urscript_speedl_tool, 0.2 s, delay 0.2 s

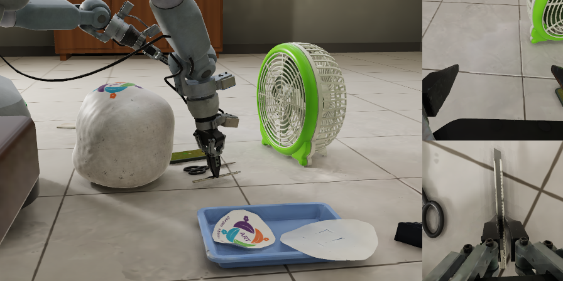R 12 399 1181, 16 98 10, 57 0 -82, 9. L -118 182 1626, 81 56 17, 21 -1 -98, 101. Camera 424, 0 26 97, 100 0 0

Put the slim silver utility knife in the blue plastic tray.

speedl(in_tool([0.007, 0.009, -0.010, 0.00, 0.01, 0.01]), a=5) # right
rq_move(255) # right
speedl(in_tool([0.000, 0.000, 0.000, 0.00, 0.00, 0.00]), a=5) # left
rq_move(0) # left
